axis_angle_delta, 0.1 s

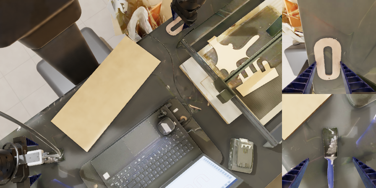R 260 -352 62, 14 22 -97, 87 -50 1, 103. L 194 425 14, 0 0 -100, 100 -5 0, 57. Camera 452 -25 863, -15 14 -98, 66 75 0

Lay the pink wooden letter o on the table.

right position: 0.0 0.0 0.0; gripper: 10.3
left rotation: -0.54 -0.83 -0.14 0.1; gripper: 2.1
